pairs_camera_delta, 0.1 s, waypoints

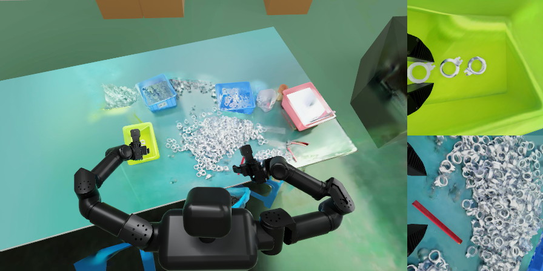R 202 161 1230, -19 -1 98, 92 -34 18, 65. L -375 104 1422, -5 11 99, 99 -15 7, 28. Camera 1307, -2 -49 -87

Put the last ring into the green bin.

R: position x=+1 y=+0 z=+0 rotation rx=+0.0 ry=+0.1 rz=+0.0 grip=+1 | L: position x=+0 y=+0 z=+0 rotation rx=+0.0 ry=+0.0 rz=-0.1 grip=-28
